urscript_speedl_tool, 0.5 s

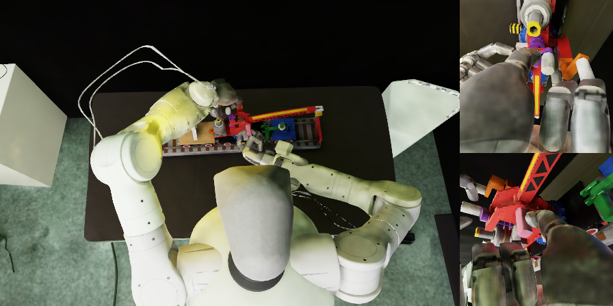R 50 1140 467, -19 17 97, 97 17 17, 13, tips -29 -86 195, -26 -104 195, -15 -76 99, 4 -80 92, 22 -87 79. L -21 1078 516, 0 100 0, 64 0 77, 29, tips -34 86 195, -32 122 194, -12 79 97, 5 80 91, 24 86 80. Camera 1301, -1 95 32, 100 1 0

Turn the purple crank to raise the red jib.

speedl(in_tool([0.001, 0.000, 0.001, 0.00, 0.00, 0.00]), a=5) # right
rq_move(251) # right
set_thumb([0.000, 0.000, 0.000]) # right
set_index([0.000, 0.000, 0.000]) # right
set_middle([0.000, 0.000, 0.000]) # right
set_ring([0.000, 0.000, 0.000]) # right
set_little([0.000, 0.000, 0.000]) # right
speedl(in_tool([0.001, 0.001, 0.000, 0.00, -0.01, 0.00]), a=5) # left
rq_move(247) # left
set_thumb([0.007, 0.012, -0.006]) # left
set_index([0.004, -0.014, -0.006]) # left
set_middle([0.000, 0.000, 0.000]) # left
set_ring([0.000, 0.000, 0.000]) # left
set_little([0.000, 0.000, 0.000]) # left
